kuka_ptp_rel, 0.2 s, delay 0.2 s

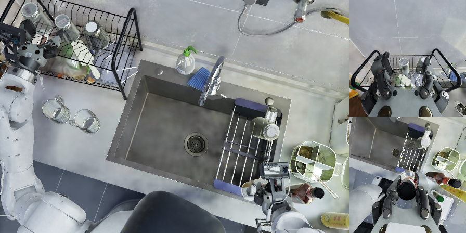R joints 106 -69 -88 -139 58 -6 18, 348 -186 294, 49 30 -82, 52 -85 0, 32. L joints 92 -54 -142 -119 39 -7 -44, 426 575 405, 98 21 -2, 21 -98 -1, 81. Camera 185 19 1173, 23 13 -96, 49 -87 0

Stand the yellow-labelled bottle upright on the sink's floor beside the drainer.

R: PTP_REL {A1 -4.39, A2 -1.23, A3 4.51, A4 1.63, A5 0.14, A6 -0.08, A7 -1.42}
R: GRIP(0.0)
L: GRIP(81.6)
